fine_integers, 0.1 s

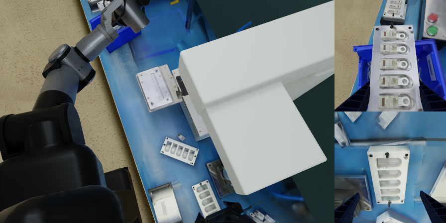R 358 -108 77, -1 21 -98, -100 -8 -1, 96. L 215 750 159, -20 68 -71, 96 28 0, 70. Camera 224 18 968, 9 30 -95, 96 -29 0
35784,-10796,7749,-21984,20209,2279,9630,21478,75015,15948,-14693,-19595,-6051,7047

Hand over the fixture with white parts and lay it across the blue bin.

35811,-10809,7320,-21979,20230,2264,9530,21425,75118,15788,-14640,-19581,-6052,2954
